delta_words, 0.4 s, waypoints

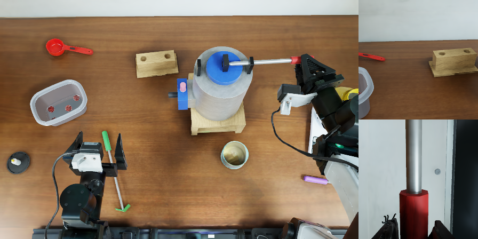R 289 622 373, -32 2 95, 0 -100 2, 17. L -205 715 215, 3 13 99, 100 0 -3, 95. Camera 898, -1 94 35, 100 1 0

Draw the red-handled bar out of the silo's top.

R right 16 tipaway 0 close 17 L right 0
